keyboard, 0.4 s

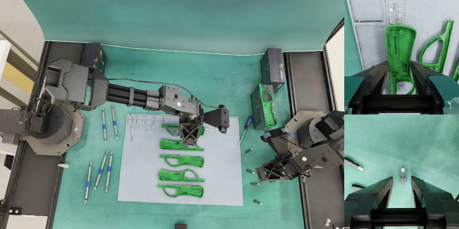R 340 874 100, -1 100 0, 97 1 25, 25. L 56 858 249, 2 100 0, -4 0 -100, 30. Camera 890, 0 94 33, 100 0 0

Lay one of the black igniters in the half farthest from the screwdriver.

R> a1 x1 L> x12
